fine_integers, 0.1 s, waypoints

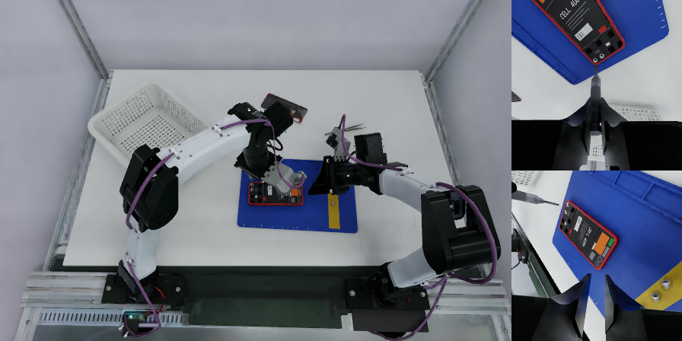R 270 -135 60, 28 72 -63, 40 -69 -61, 23. L 294 41 115, -2 -11 -99, -80 60 -5, 14. Camera -157 15 946, 48 1 -88, 2 -100 -1
27032,-13523,5963,-22891,-3457,-5423,2276,29398,4087,11523,13663,-27485,1436,1387

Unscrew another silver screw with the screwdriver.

27923,-11055,6629,-21477,-2488,-4809,2290,28918,3863,10375,13341,-27452,980,0
